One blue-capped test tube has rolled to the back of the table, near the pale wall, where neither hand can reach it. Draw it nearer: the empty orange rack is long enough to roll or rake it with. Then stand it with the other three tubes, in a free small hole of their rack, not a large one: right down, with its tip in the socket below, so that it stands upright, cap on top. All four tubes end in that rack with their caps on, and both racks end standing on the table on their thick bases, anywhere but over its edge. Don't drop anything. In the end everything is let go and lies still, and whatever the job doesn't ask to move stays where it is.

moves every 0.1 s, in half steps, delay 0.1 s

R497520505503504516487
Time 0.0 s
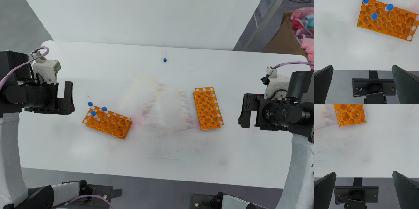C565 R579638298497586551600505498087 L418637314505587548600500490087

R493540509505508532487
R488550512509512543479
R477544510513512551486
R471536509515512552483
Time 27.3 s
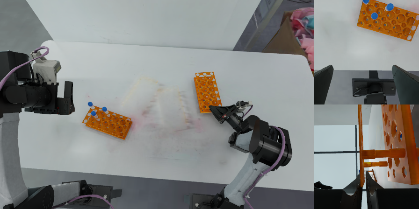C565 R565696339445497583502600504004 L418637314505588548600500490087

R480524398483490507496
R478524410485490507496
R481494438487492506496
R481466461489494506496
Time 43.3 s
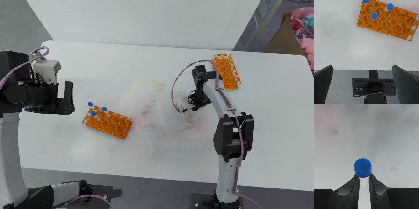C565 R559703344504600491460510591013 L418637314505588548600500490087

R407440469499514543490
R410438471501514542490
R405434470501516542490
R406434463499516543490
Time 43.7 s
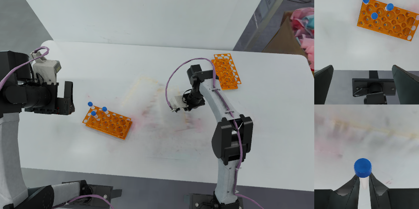C565 R546700340487598488462506592013 L418637314505588548600500490087

R410440461497516543490
R409444457493514544490
R408448451491514544490
R409450453491514542490
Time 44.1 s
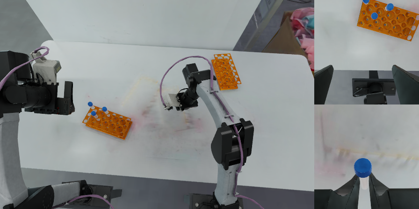C565 R533695336469594488466501594013 L418637314505588548600500490087

R407448453491514542490
R407446453489514544490
R413446452489514544490
R412446450487514545490
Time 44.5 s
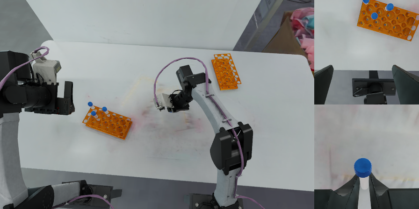C565 R519692331453587487469498595013 L418637314505588548600500490087

R410444449487512545490
R412444448487512543490
R412442446485512543490
R413442444483512544490
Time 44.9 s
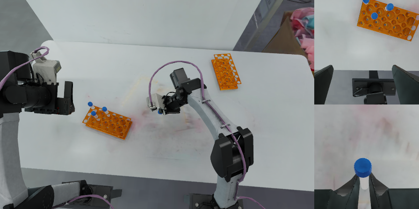C565 R505689327438577487474494596013 L418637314505588548600500490087

R419442443481510542490
R419442441479510542490
R419442441479510542490
R424444438477508541490
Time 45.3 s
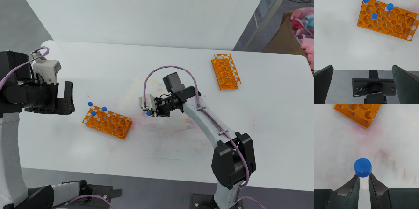C565 R491685323424564489479491597013 L418637314505588548600500490087

R426444434474508539490
R426444436474508539490
R432446435472506535490
R435450432470506536490
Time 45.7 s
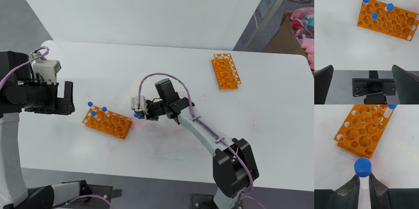C565 R476680319412547491484488598013 L418637314505588548600500490087

R434452434470506536490
R440456433469504532490
R451470438468504526490
R462482446471502521490
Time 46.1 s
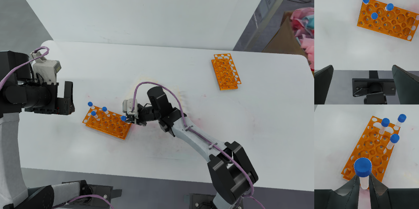C565 R463676313405529492488489599013 L418637314505588548600500490087

R472492456474504517490
R478498465476504512490
R492514475479504506490
R502526486482504499490
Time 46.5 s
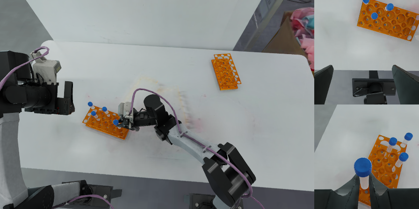C565 R456672308402517490489493599013 L418637314505588548600500490087

R507536491483504497490
R507534493487502498490
R507532493489502498490
R507530493491502497490
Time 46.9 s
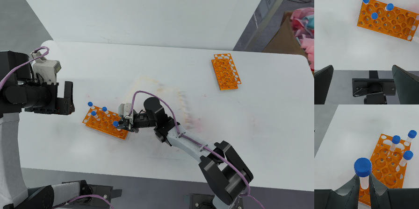C565 R455676307402516491490496599013 L418637314505588548600500490087

R507526493491502497490
R507520493491500497490
R507516493491500497490
R507512493491500497490
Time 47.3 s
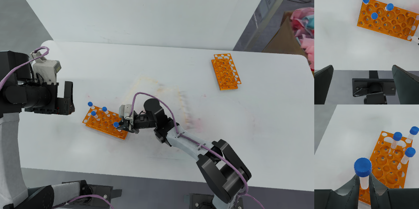C565 R455678307402516491490497599013 L418637314505588548600500490087

R507510493494500499490
R507508493494500499490
R507508493494500499490
R505502495
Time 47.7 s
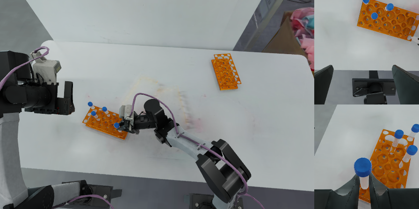C565 R456679307402517491490498600013 L418637314505588548600500490087

hold
R502496500
R502496500
R502496500
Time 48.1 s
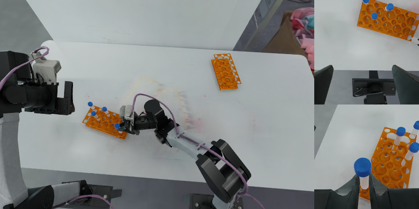C565 R456680306402517490490501600013 L418637314505588548600500490087

R500496500
R500496498
R500494500
R500496500
R500496500
hold
R496506501
R494514499
R496524501
R498536498
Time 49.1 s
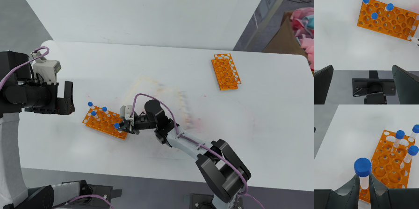C565 R456679306402515490490498599013 L418637314505588548600500490087

R498542498495502497490
R498542498495502495490
R498536498493502495490
R498536498495502497490
